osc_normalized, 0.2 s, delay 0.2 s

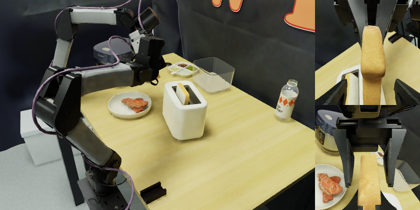R 297 -94 321, 49 85 -20, 82 -37 43, 7. L 319 -64 308, -20 -90 -38, -83 37 -43, 53. Camera -150 -873 697, 44 72 -54, 85 -53 0

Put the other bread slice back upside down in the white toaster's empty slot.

[0.000, 0.000, 0.000, 0.000, 0.000, 0.000, 0.93, 0.001, -0.001, -0.006, 0.006, 0.010, 0.000, 0.20]
